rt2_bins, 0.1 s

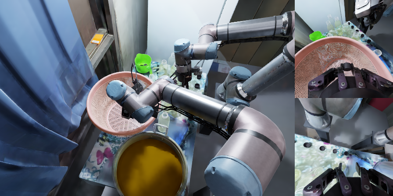R 285 -108 177, -25 27 -93, -11 95 30, 50. L 522 12 203, -15 -42 -90, -82 56 -12, 31. Camera 356 505 1036, 13 -53 -84, -97 -24 0

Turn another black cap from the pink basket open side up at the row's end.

0 143 120 143 146 134 135 109 119 127 144 117 132 153 255
